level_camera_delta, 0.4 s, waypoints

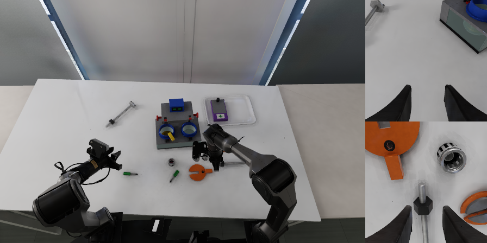R 155 883 389, 19 98 3, 2 -4 100, 32. L -281 858 404, 40 56 72, 88 0 -48, 36. Camera 960, 1 84 55, 100 -1 0

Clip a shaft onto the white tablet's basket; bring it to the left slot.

R510559496496494498501 L500500500500500500501
